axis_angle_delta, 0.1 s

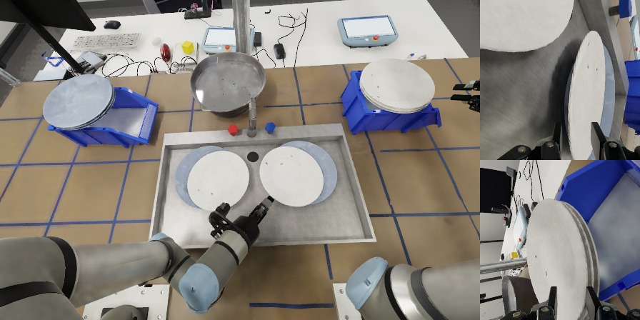R 629 -639 218, 60 60 -53, -36 -39 -85, 31. L 347 -64 86, 64 -54 -54, 37 -40 84, 31. Camera 227 -10 687, 41 4 -91, -2 -100 -6

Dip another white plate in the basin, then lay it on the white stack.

right position: 0.0 0.0 0.0; gripper: 3.1
left position: 0.7 -0.7 -0.6; rotation: 0.12 0.78 0.62 0.1; gripper: 3.1
